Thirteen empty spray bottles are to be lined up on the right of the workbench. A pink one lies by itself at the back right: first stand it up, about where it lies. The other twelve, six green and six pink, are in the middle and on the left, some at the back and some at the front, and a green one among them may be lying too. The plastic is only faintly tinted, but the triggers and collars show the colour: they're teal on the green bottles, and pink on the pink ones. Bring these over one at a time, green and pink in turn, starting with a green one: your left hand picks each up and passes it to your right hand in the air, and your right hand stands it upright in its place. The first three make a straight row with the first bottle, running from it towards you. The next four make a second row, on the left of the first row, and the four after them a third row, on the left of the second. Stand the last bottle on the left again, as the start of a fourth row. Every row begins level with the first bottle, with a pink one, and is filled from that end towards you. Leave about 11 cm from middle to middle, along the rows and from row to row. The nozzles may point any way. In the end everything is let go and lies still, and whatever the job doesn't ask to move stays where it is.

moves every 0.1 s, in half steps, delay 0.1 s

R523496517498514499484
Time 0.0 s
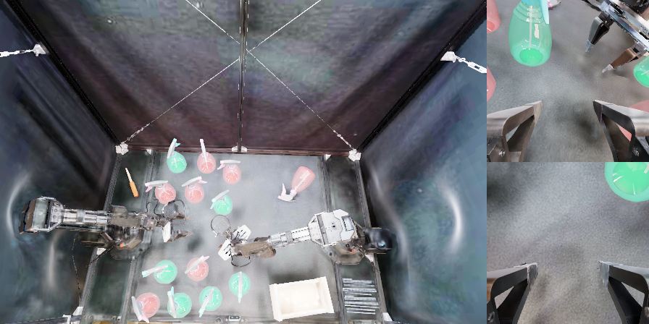C563 R487802306469590532430502428062 L450789317582558504477526594062

R544490537495528497484
R571480561495544497491
R584468574496554499500
R601468584496562501500
R612472588496566501500
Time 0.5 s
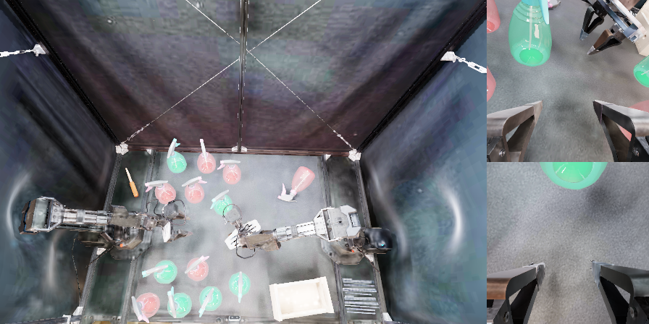C563 R503802318484592537411503454047 L450789317582558504477526594062

R619474590498568500500
R623476591502570500500
R629478590504572501500
R629480590507572502500
R629482588511570503500
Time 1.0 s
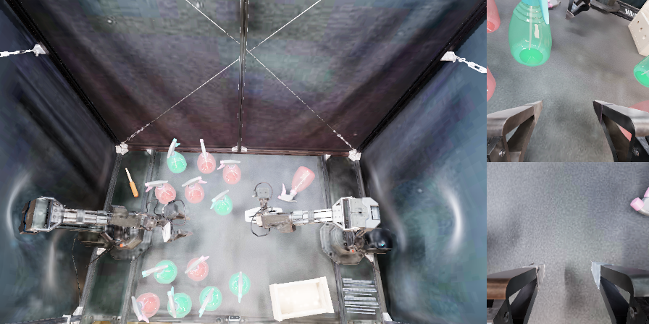C563 R529798338504591540400502506047 L450789317582558504477526594062

R628484586513568503500
R622490577515562502500
R616492570515556502500
R601498558513546501500
R588504548512538497500
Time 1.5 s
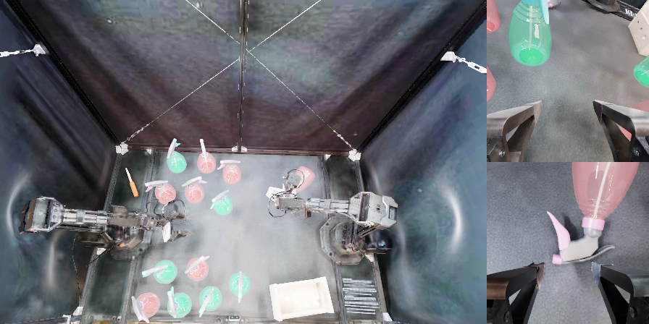C563 R555796355521588543414496550047 L450789317582558504477526594062

R552504528507522496500
R526502512503510497500
R509500502
R506498501
R504498501
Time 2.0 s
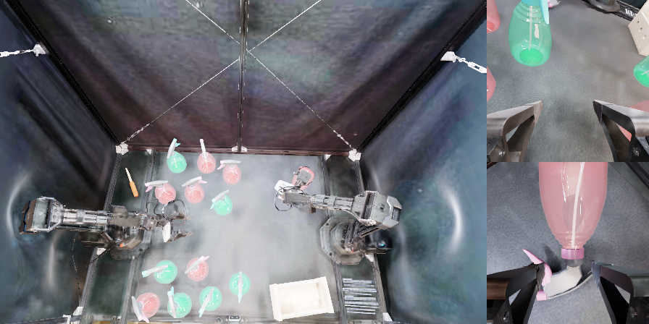C563 R561796358525587543419495558047 L450789317582558504477526594062

R504498501
R504500499
R504500501
R504500501
R504500501
R504500501
R504500501
R504500499
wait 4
R506512507
R509524512
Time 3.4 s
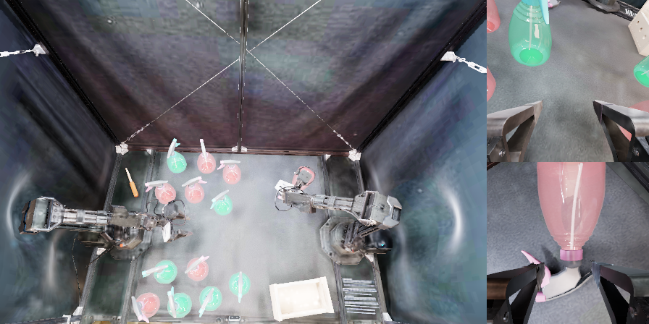C563 R562796358526586543419495558047 L450789317582558504477526594062

R514538521
R516546525
R514544523
R513542519
R510532514
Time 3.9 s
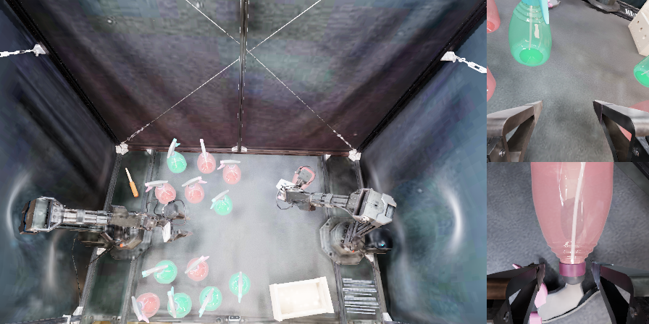C563 R565804363526586544419495558047 L450789317582558504477526594062

R509526510
R505516505
R502510501
R502506501500498500460
R504506499500498498460
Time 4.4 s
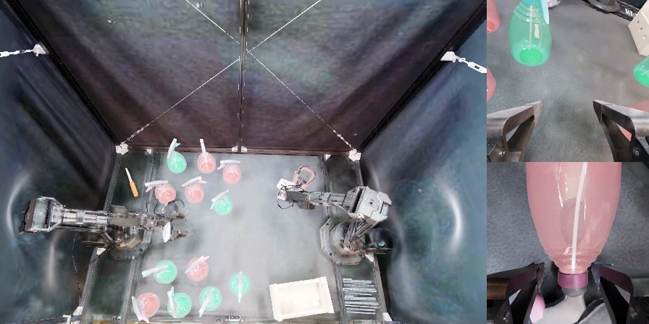C563 R565807364526586544419495558040 L450789317582558504477526594062

R502504500500500498467
R502504500500500498474
R500504500498500500474
R500504500498500500474
R500500500 L513488509501494506489
R502494500 L526476520503488514489
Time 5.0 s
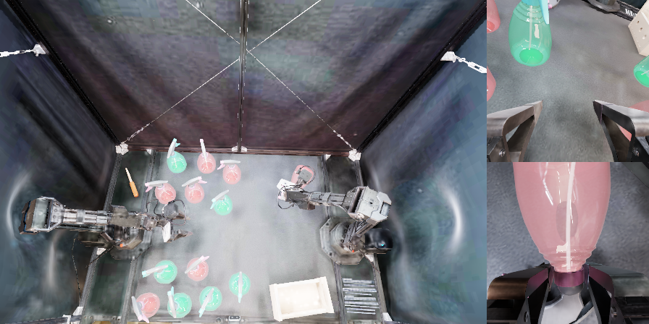C563 R566807364526586544419495558027 L450790317581559505476526594060

R500478500 L542454527501482520493
R500464500 L549442531500476527500
R501450504489514507490 L550432529496474534500
R500442510481528515490 L550424527493472539500
R502436518469540524490 L545418524490474544500
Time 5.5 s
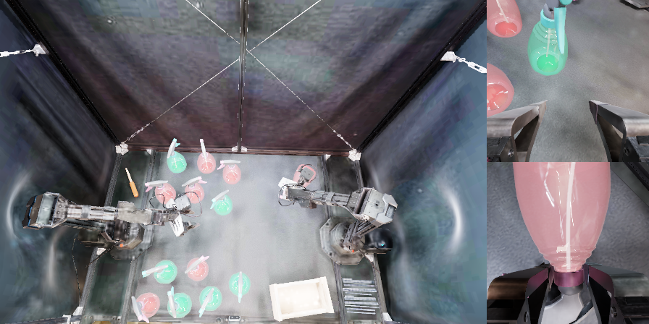C563 R568801364527589536422498563027 L459779325563576518453518587052

R502432518460544530490 L543414522488476544500
R502430518452544541490 L540412521485478547500
R500426518448542548490 L541410525483480547500
R499424521446538559490 L540416529480482546500
R496422524448532566490 L541420531480486544500
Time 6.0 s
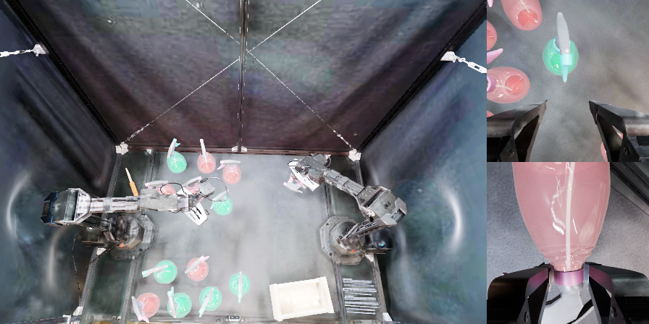C563 R571788366507600494444509583027 L467763329527595515436506576052

R496422526451526576490 L544434537478488543500
R495424528455522583490 L547446540477490541500
R496434532460518590490 L548464546474492535500
R496440534465518593490 L548474546475496531500
R498456535470520594490 L547486548475498525500
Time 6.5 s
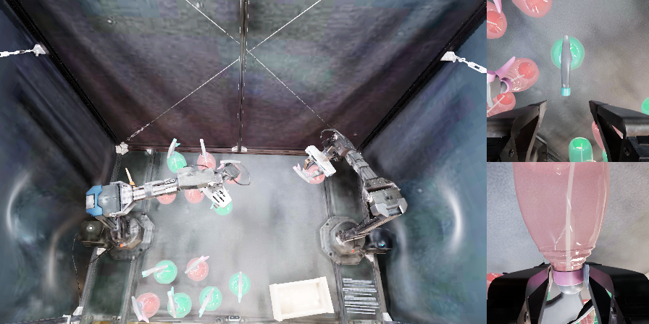C563 R573777369455582465451510587027 L476756336496600500430497572052

R501468537472522595490 L547490548476500520500
R504488532476526584490 L539494542481500513500
R505502528475528574490 L532492537483502506500
R500500518484518545490 L518486522492502500500
R497496511493510522490 L507480511
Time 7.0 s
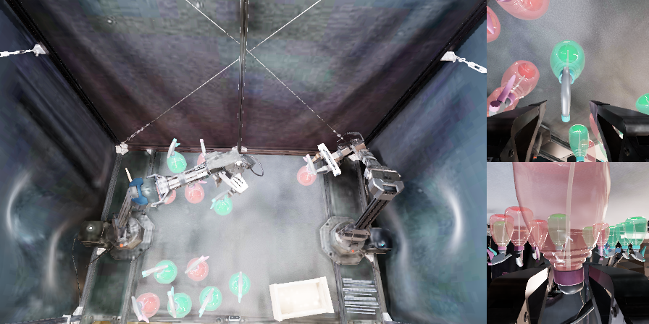C563 R575774375413534464462501593027 L485759345480597484431498572052

R493492506500504510490 L501476504
R495494505502504508490 L500476502501500494500
R495494505501504506490 L500476502
R495494505 L499476502
R498494507 L499476502502500493500
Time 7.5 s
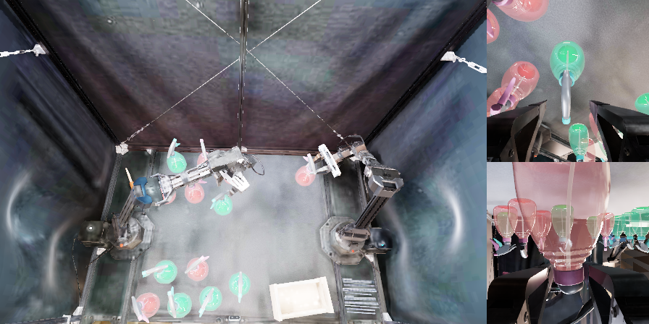C563 R575774375411529465464501593027 L486760345480596483431498572052

R498494507 L499476502502500493500
R498494507 L499476502
R498494507 L499476502
R498494507 L497476503
R497496505 L498476500
R499498502 L497476503
L497476503
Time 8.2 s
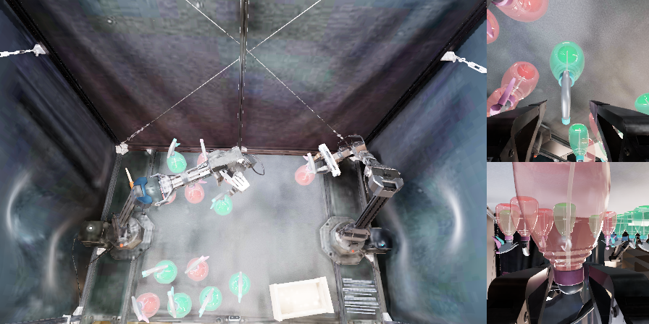C563 R574773376410528467465500594027 L486760345480596483431498572052

L497476503
L498476500
L498476500
L498474500
L497476503
L497474503
L497476503
L497476503
L496476501
L497476503
L497476503
R500510500496500499490 L494490499
R500520500494500499490 L489504497
R500528500489500499490 L486514495502500493500
R500532498489498499490 L484512492502500491500
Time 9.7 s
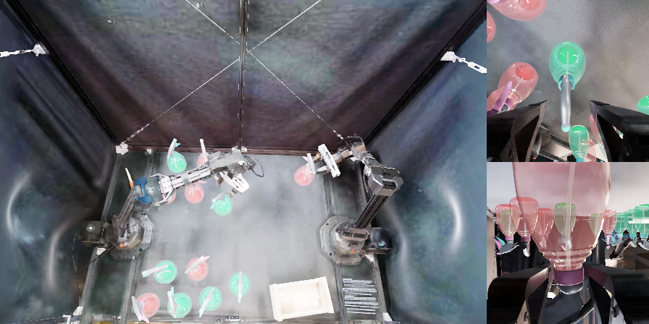C563 R574776376410526466466503594027 L485765345479596482431498572052

R500528498493498498490 L486510493504500491500
R500520498 L488508493504500491500
R500510498 L490498492502502491500
R500506498 L494488493502502491500
R500504498500500500520 L497476495504502493460
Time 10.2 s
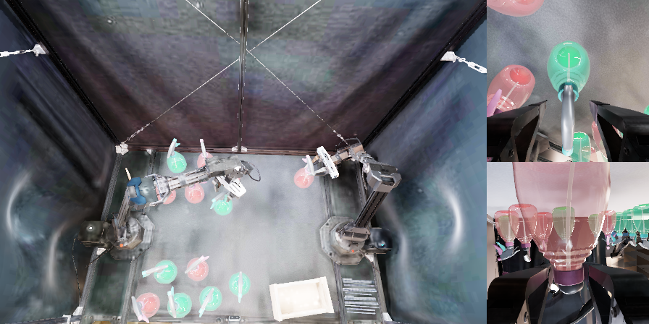C563 R575779376410525465465506594027 L483773344479596482430498572052

R500504498500500500520 L499470496504502491460
R500502498500500498517 L500466498502502491460
L500466498502502491479
L500464498502500491484
L500466498502500493485
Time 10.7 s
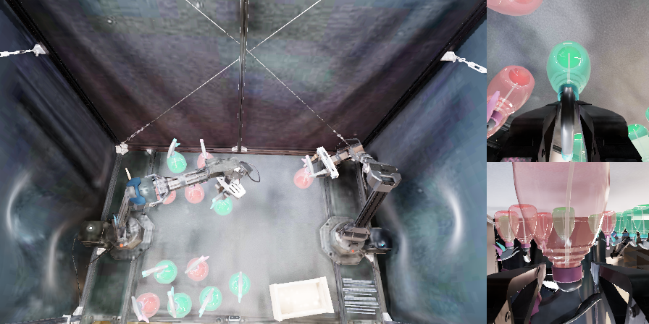C563 R575780376410526465466506594045 L483774344479596482430498572015

L498466499502500493485
R507498502 L500462500504500493490
R514496505 L500458500504500491490
R532490513 L500442500504502491490
R548486521 L501428498502502491490
R561484530 L510422498506484490490
R568482533 L516428498508468490490
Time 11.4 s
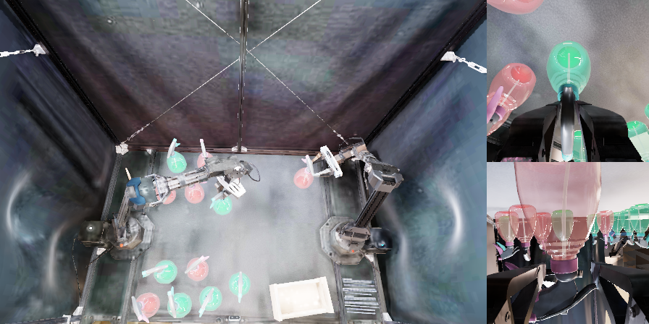C563 R580778377410526465465506593045 L482771344478596482430498571015

R558466517498496482500 L525438500509452487490
R546448501495490462500 L531442501511442487490
R524428482493490440500 L538448503509432487490
R509418469496490427500 L540450503509428487490
R481418457501494421500 L543454506508422490490
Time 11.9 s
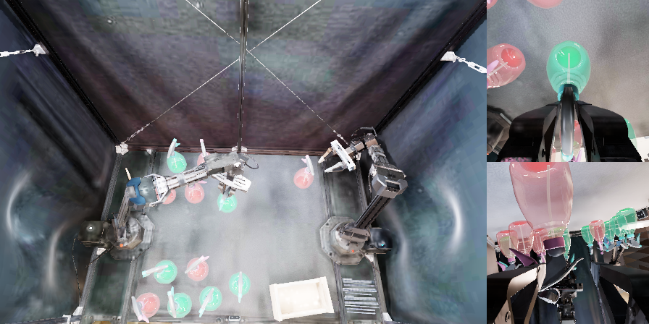C563 R591768376422548459468526591045 L489764343490598481405496531015

R462420454505498420500 L543458508508420490490
R435430452513504427500 L545462507506418490490
R416440451519506434500 L547466507506416492490
R395452452526510448500 L547466507504416493490
R385456452533512459500 L547466505504418491490
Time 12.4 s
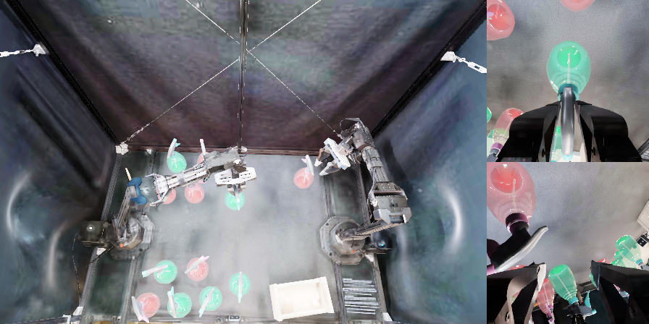C563 R576754364456583464489535593045 L499761345504598483406497465015

R377462454536516472500 L546466503502420491490
R371464452537518485500 L546466501502422491490
R367466455537520499500 L545466499501426489490
R367468453537520507500 L543466500501428489490
R372470456532520515500 L541464500501434487490
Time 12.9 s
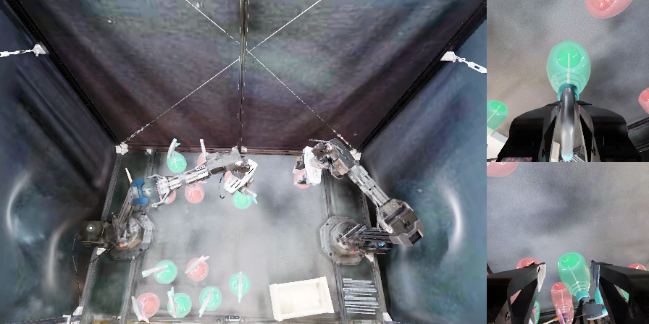C563 R549748352464593492509512599045 L508760346516598489445499416015

R376472456528518520500 L539464501499438488490
R394478464522514523500 L533464500499450488490
R406480470518512522500 L529464499499458488490
R445488485512508514500 L518464498501476489490
R472494495508502506500 L510468498502490491490
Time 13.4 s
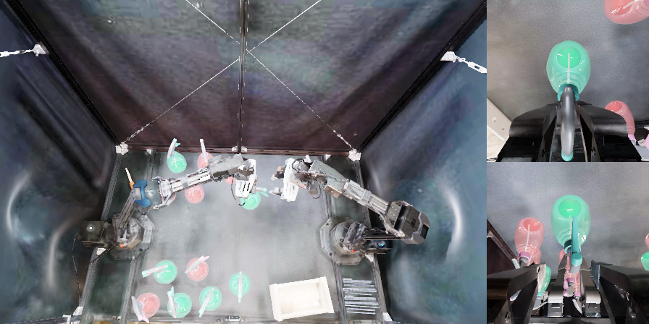C563 R528743344452587509520501598045 L514758347523597494478499402015

R488500503 L501470498502498493490
R493502506 L501470498502500493490
R493502504 L500470498502500493490
R492502502 L500470498502500493490
R492502502 L499472496
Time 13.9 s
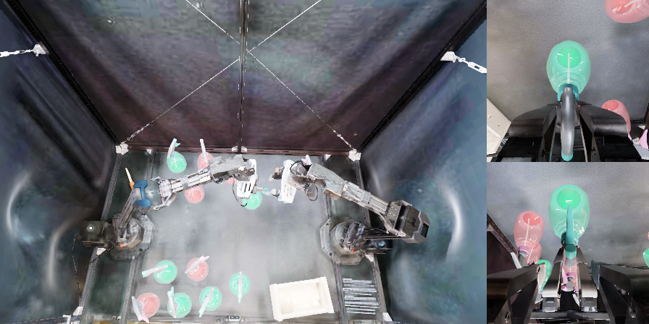C563 R527743344450586511521500598045 L515758347524597495481500402015

R495502503 L499470496
R494502501 L499472496
R495500503 L499472496
R492500502 L498472499
R492500502 L498472499
R492500502 L500474498
R492500502 L499474496
R492500502 L498472499
R494500501 L500474498
R494500501 L497474497
R494498501 L498472499
